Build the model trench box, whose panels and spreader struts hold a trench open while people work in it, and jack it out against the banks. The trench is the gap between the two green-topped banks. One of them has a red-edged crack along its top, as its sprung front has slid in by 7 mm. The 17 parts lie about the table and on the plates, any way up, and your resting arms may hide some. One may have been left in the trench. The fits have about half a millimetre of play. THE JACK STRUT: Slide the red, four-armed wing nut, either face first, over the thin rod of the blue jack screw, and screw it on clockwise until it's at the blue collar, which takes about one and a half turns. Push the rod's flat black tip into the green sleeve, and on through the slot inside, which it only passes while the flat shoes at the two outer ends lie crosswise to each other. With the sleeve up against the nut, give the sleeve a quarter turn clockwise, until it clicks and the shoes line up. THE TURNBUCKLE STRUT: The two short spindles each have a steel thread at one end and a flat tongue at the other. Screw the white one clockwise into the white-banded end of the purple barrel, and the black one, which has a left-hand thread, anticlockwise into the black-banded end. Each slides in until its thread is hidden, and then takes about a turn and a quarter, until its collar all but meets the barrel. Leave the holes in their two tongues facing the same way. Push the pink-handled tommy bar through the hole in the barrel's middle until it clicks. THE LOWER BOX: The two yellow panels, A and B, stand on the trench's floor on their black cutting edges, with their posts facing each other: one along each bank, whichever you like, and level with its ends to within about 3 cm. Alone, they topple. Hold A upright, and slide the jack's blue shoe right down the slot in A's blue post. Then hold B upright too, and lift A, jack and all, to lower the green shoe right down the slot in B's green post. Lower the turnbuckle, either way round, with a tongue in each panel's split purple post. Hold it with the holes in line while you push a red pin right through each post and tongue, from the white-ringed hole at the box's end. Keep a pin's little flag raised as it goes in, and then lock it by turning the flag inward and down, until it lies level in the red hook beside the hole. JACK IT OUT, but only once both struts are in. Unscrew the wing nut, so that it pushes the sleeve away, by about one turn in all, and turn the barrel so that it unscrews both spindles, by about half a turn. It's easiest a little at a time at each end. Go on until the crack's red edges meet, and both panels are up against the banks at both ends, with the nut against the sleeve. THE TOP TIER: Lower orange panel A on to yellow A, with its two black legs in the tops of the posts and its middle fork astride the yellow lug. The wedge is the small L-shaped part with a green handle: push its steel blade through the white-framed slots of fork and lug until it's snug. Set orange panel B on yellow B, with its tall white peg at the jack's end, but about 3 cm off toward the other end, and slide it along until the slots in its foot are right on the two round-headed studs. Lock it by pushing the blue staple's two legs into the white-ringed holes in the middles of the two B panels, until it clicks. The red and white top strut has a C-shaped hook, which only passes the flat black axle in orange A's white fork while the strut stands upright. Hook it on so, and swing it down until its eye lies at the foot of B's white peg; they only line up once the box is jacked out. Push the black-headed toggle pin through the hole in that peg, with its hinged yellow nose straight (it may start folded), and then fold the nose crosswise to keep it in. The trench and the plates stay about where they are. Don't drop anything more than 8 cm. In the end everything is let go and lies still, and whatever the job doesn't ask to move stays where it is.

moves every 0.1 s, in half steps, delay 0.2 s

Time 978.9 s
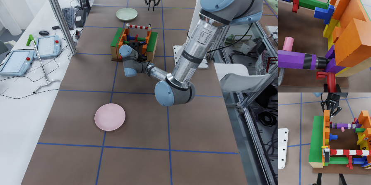C555 R524687585490585449402501521035 L508743501536578551593470480017

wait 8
L494486492
L487474483
L474444463
L461418444
L455416444508502508500
